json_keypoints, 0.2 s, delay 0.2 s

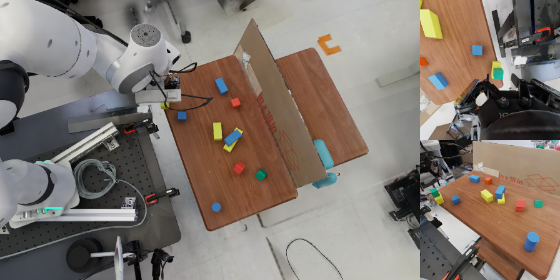R 419 214 81, -5 2 -100, -97 24 5, 63. Camera 447 -238 1029, 8 24 -97, 95 -31 0
{"arm": {"points": [424.9, 212.0, 200.7, 459.8, 203.9, 78.8, 378.9, 224.1, 82.9]}}

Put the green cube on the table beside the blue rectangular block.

{"arm": {"points": [426.0, 213.8, 173.4, 460.9, 205.7, 51.5, 379.9, 225.9, 55.6]}}
